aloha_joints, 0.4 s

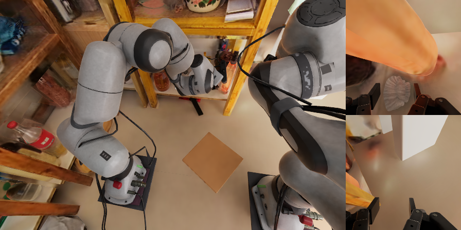R joints -9 -60 32 -163 6 131 43, 364 -270 340, 46 -30 -84, -54 -84 1, 52. L joints -23 43 -16 -113 -29 191 85, 602 -75 30, 43 -38 -82, -90 -13 -41, 59. Camera -122 18 783, 50 16 -85, 17 -98 -9
[-0.405, 0.751, -0.273, -1.972, -0.511, 3.340, 1.488, 0.66, -0.159, -1.050, 0.556, -2.844, 0.099, 2.289, 0.744, 0.58]

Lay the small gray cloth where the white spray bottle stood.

[-0.356, 0.553, -0.329, -2.195, -0.543, 3.328, 1.473, 0.66, -0.159, -1.050, 0.556, -2.844, 0.099, 2.289, 0.744, 0.57]
